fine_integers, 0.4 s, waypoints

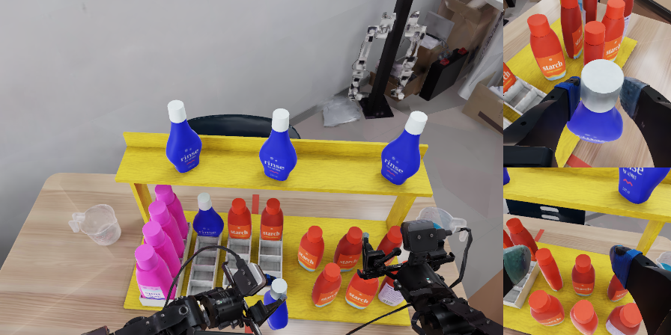R 303 -248 325, 93 22 -30, 23 -97 0, 67. L 232 -60 217, 46 -81 -36, -87 -49 0, 32. Camera -79 -25 940, 65 4 -76, 5 -100 0
30338,-24836,32475,-24106,-2904,-17718,6712,23225,-5994,21724,19011,-11067,13098,3175

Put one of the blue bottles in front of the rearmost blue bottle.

30339,-24836,32475,-24104,-2881,-17732,6788,29711,1188,24520,22479,-6465,15602,0
